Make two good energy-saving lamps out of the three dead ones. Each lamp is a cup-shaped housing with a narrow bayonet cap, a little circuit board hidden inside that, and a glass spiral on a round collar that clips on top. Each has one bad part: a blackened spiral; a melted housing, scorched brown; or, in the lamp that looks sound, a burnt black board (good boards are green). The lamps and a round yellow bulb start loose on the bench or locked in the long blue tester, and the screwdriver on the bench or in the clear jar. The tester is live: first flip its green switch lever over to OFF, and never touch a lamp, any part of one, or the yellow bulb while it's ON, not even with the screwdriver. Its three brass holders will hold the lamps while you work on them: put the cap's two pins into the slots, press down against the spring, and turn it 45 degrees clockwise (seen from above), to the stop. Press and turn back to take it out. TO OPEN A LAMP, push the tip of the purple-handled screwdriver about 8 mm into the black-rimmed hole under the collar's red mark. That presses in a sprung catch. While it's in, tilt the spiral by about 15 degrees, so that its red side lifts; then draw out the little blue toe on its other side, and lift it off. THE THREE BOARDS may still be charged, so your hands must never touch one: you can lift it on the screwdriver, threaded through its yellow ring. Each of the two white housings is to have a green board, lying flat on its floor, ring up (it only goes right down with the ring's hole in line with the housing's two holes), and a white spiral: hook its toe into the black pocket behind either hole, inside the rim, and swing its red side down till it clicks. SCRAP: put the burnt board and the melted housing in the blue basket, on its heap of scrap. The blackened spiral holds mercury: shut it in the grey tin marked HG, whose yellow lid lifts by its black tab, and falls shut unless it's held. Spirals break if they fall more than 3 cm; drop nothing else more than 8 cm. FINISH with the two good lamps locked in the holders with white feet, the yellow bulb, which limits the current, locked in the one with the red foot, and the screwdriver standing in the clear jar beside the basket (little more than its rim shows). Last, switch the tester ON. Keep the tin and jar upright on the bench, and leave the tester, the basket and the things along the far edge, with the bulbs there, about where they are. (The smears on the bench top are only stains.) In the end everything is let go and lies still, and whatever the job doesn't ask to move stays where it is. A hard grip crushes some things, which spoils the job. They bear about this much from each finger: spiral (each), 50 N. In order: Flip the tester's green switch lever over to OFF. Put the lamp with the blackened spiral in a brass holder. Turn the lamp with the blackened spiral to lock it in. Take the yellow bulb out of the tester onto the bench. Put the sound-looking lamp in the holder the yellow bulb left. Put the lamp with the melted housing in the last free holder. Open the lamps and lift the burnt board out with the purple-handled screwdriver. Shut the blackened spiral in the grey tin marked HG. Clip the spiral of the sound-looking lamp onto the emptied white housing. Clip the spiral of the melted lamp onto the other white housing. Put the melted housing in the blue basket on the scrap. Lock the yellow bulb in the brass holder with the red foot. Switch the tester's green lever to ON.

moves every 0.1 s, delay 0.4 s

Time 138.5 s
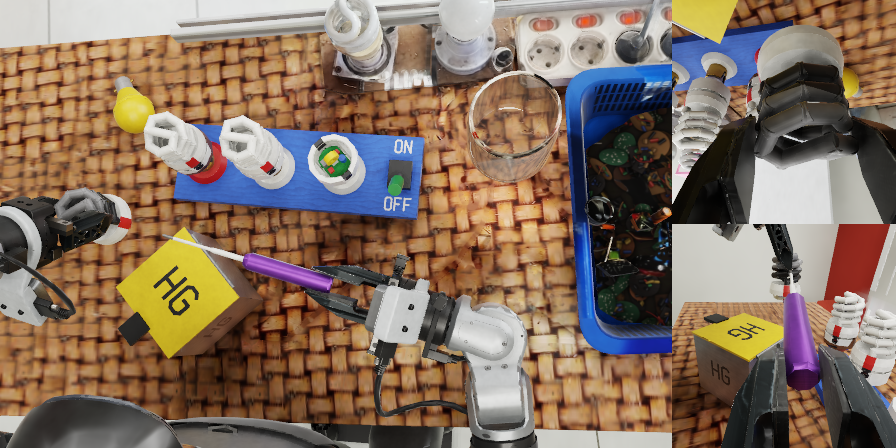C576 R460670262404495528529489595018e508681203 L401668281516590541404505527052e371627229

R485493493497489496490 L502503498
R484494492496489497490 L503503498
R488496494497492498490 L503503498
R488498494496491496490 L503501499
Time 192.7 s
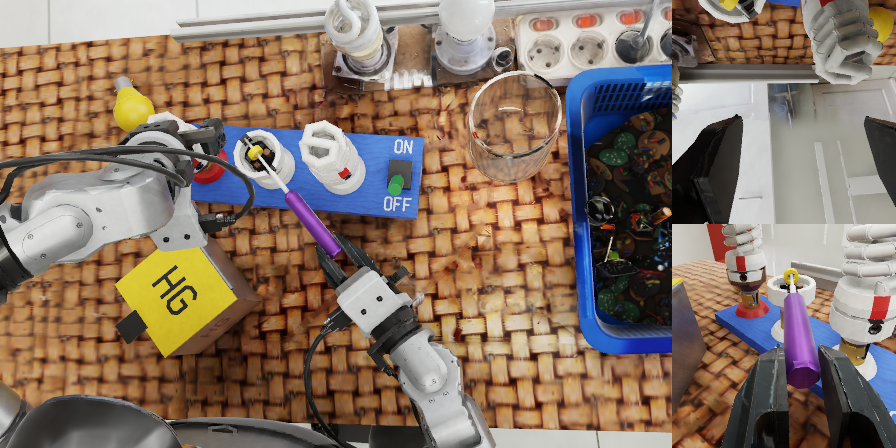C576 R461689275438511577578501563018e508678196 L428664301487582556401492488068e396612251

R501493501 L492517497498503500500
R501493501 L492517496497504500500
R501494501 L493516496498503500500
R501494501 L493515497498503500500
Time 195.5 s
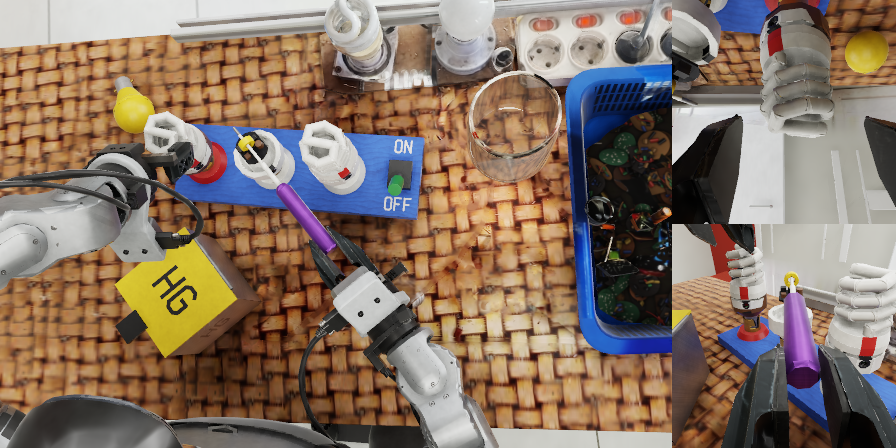C576 R461681275438506578578500563018e510678196 L418675299498583555400499498068e384619247

hold
hold
hold
R502494502500501500490 L500500501
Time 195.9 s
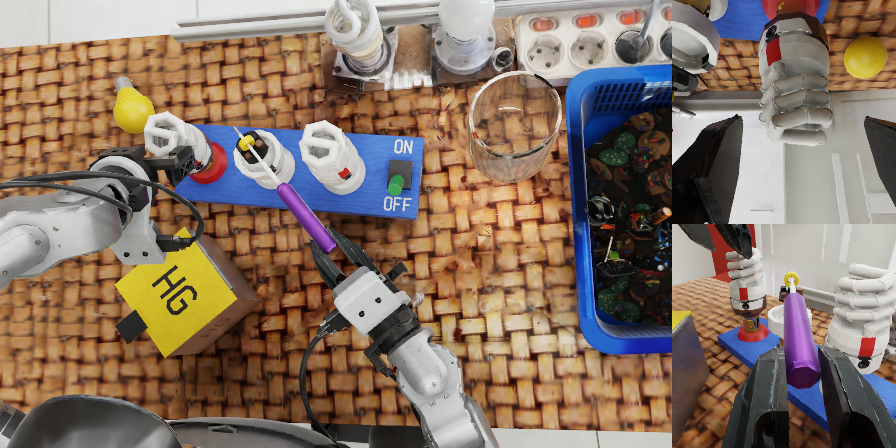C576 R461681275438506578578500563018e510678196 L418676299498584554400499499068e384619247

R505489503500503499490 L500501501
R507485504500503499490 L500502502
R507484504501503499490 L500502503
R508484505501503499490 L500502503
R508484505501503499490 L500502503
R508484505501503498490 L500503502501501499500
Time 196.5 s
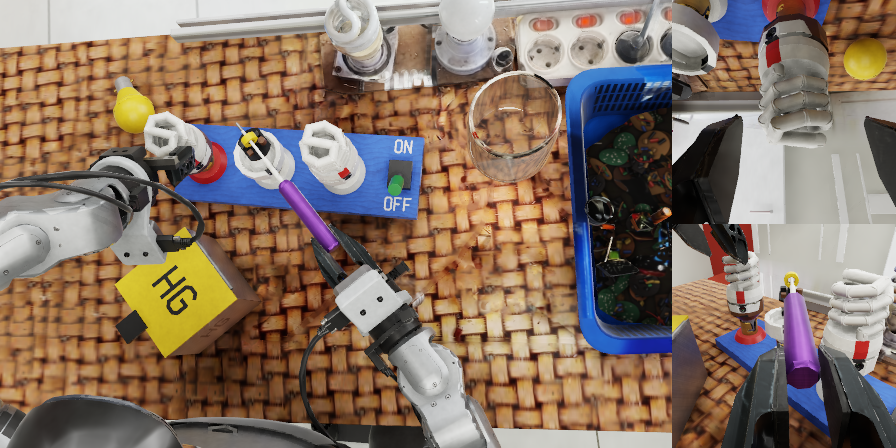C576 R462679276439506579579501561018e510677197 L417676299498584554400499499068e384619247

R507484505501503499490 L500503503
R508484505501503498490e513492509 L501502502
R509485505501503499490e514490509 L501502502
R509485505501503498490 L500502502
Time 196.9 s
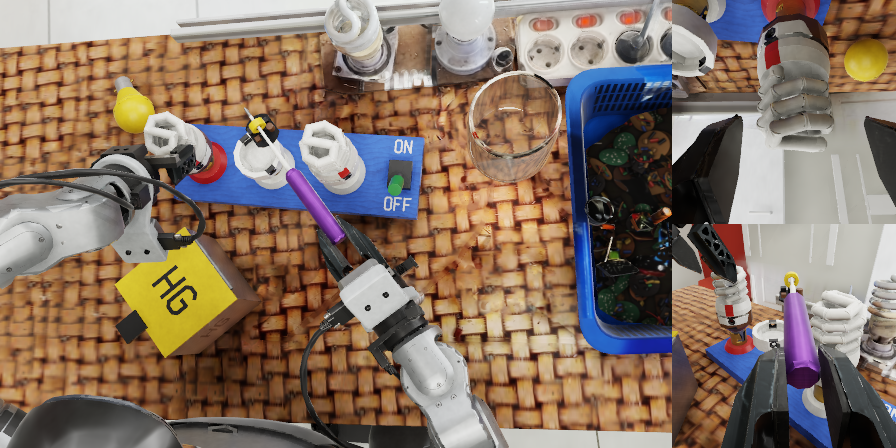C576 R465674277442506581581500558018e512676198 L417677299498584554400499499068e384620248

R509484505501504500490 L500502503
R509484505501504499490 L500502503
R510484505501504498490 L500502503
R510484506501503498490e513487509 L500502503
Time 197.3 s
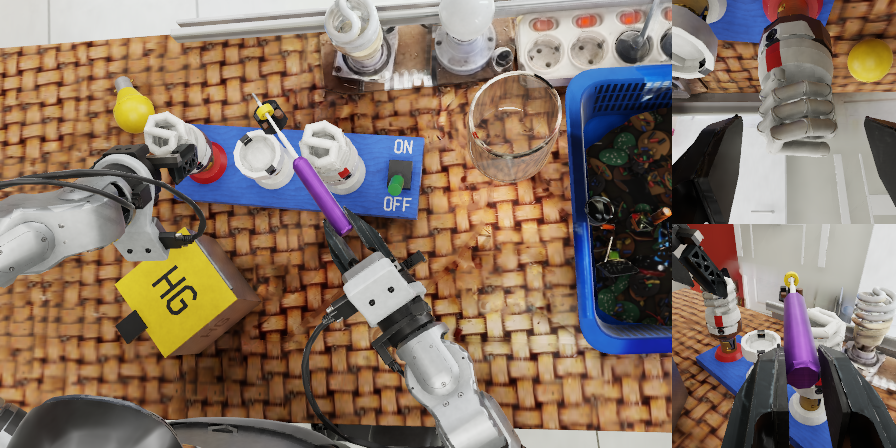C576 R468669279445506583583498555018e516674200 L417678300499584555400500499068e384620248

R510484505501503498490e514485509 L501502502
R510485505502504499490 L501502503
R513484505503505500490 L500502503
R513484505503505499490 L500502503
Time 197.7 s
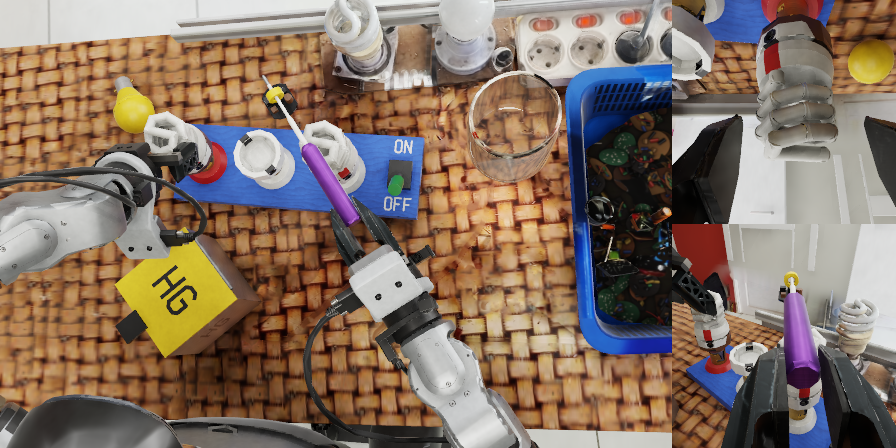C576 R471664281449506586586498552018e518672202 L417679301499584555400500499068e384621249

R514485505503505498490e510485502 L500502503
R514487505502505497490e510484501 L501502502
R515487505502506498490 L500502503
R518486507502507499490 L500502503
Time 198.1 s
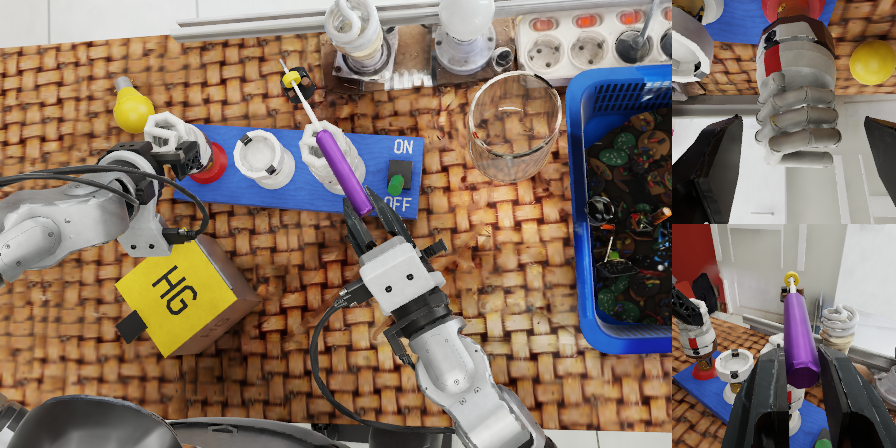C576 R475660282453506588588498548018e522668204 L417680301499584555400500499068e385621249

R517488507502506499490 L500502503
R519492506502507498490 L501502502
R522497506501508498490 L501502502
R523498506501508498490e503490493 L500502503
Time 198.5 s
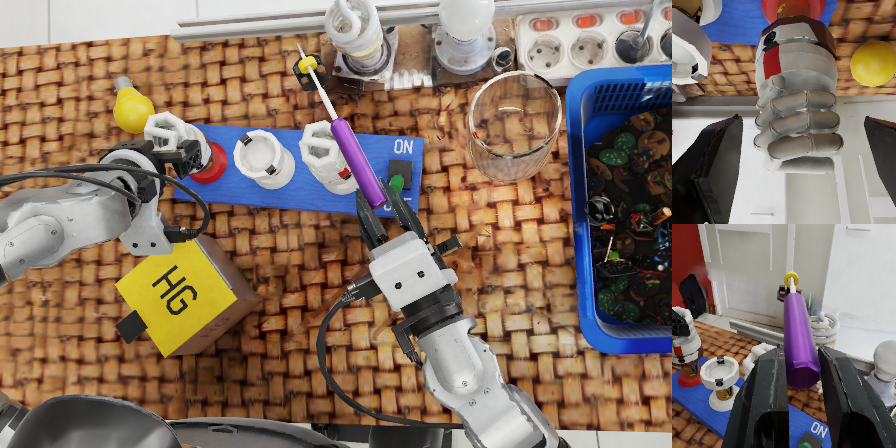C576 R479656283457505590590496543018e524664205 L417681302499584555400500499068e385621250

R523497506501508498490e503490493 L500501503
R523495505502508498490 L500501503
R524494506502509499490 L501502503
R524495506502508498490 L501502503
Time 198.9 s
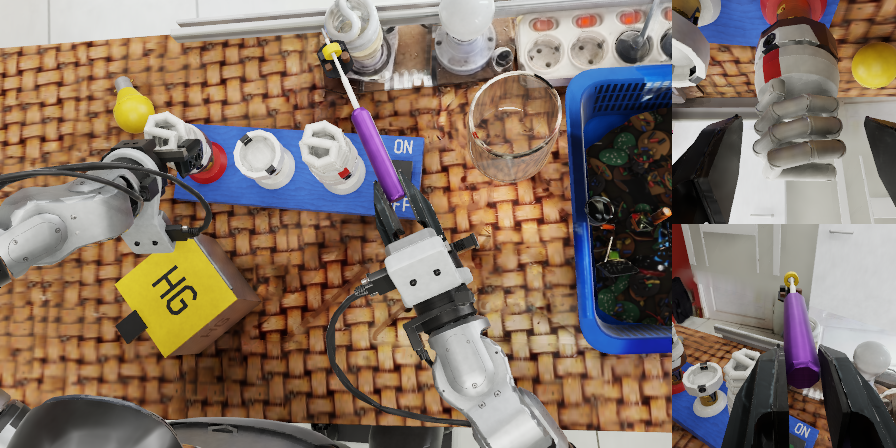C576 R483654284462505592592495539018e525663204 L418682302499584555400500499068e385622250

R522496505502508499490 L500502503
R522496503502508499490 L500502503501501499500
R523496502502508498490e501493493 L500504504
R524496502502508498490e501492493 L501504504
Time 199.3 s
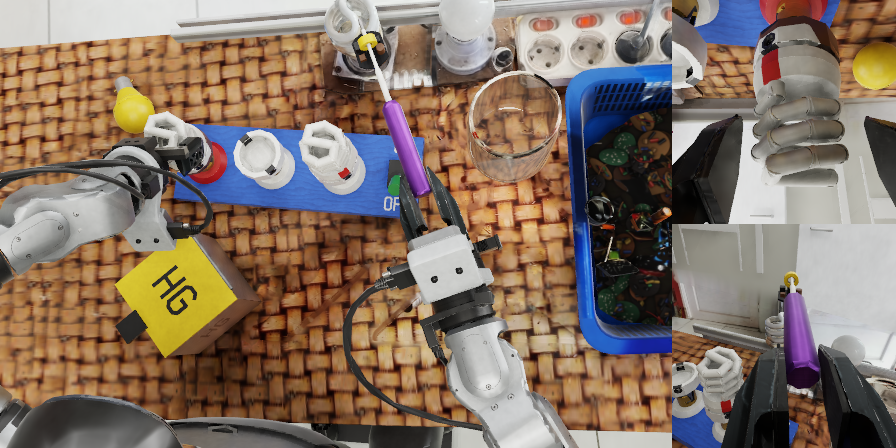C576 R489654285469505595595494531018e525660201 L418683303499584555400500499068e386622251

R524495502502508498490 L500504505
R523494502502508499490 L501504505
R524495502502508498490 L500504505
R524496501502508498490 L500504505
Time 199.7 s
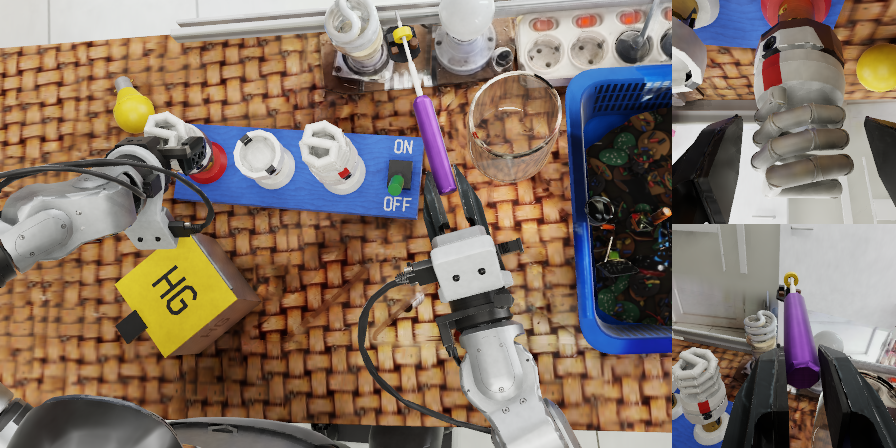C576 R495655286477506597597495524018e525660199 L418684304501584555400501500068e386623252

R523496501502508498490 L500503505
R522496500501508499490 L500502504
R523495499501508498490 L501500502
R524496498501509499490
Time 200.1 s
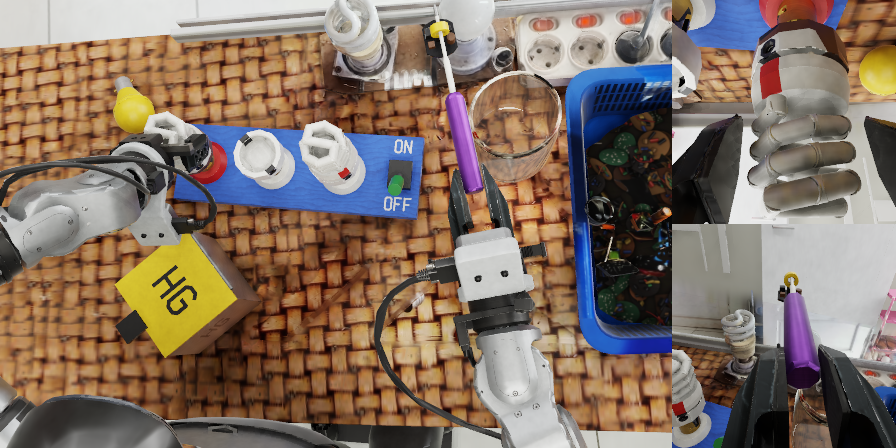C576 R502654286484505599598495517018e525658197 L418686305501584555400501500068e387624253

R524496497501509499490
R524496497501509499490e499493493
R524496497501508499490e499492493
R524495497501508499490
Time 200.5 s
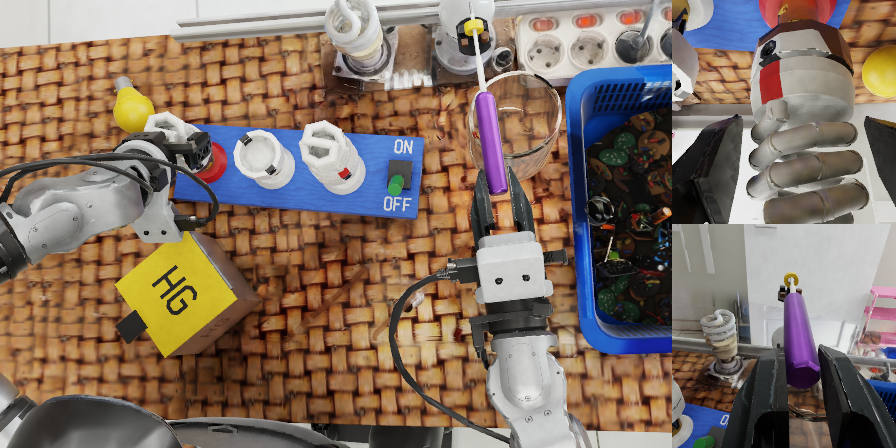C576 R507654285490505599599495510018e524658194 L418687306501584555400501501068e387624253

R522493498502507499490
R521497496501508499490 L500499500501500500472
R521500495501508499490 L500499500501500500472
R521502494501508499490 L500499500500500500481
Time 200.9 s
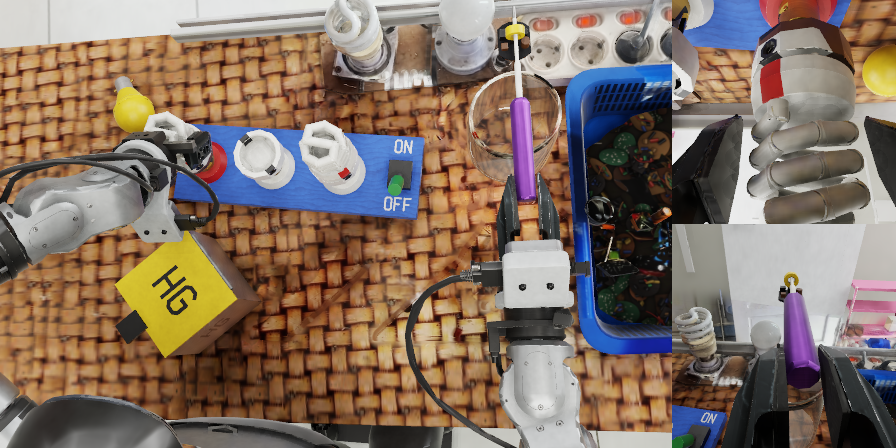C576 R513655284498507600600495503018e523656192 L418687306501583555400501500068e387624253

R522502494501508498490 L499500501500500500489
R522502494501508497490 L499500501500500499489
R522502494501507497490 L499499501500500499489
R522502494500507498490 L499500501
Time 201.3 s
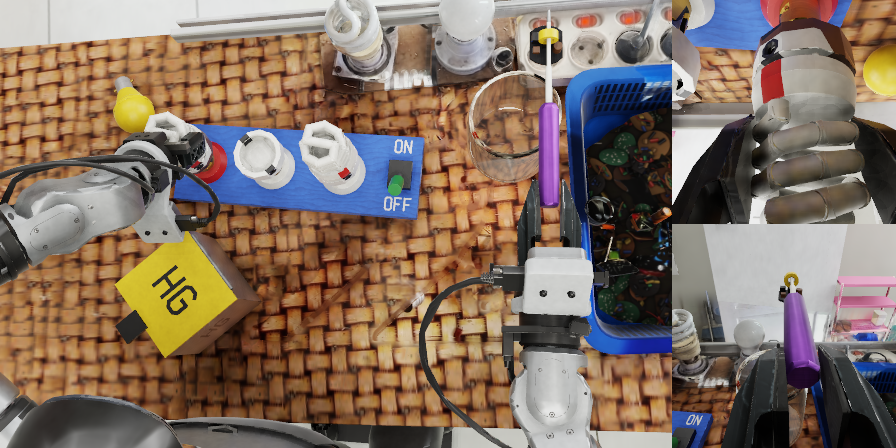C576 R518655282505507600600498495018e522656190 L418687306501583556400500501052e387624253

R520502494500507498490 L500500501
R518504494500507498490
R517506494501506498490
R517509493500506497490
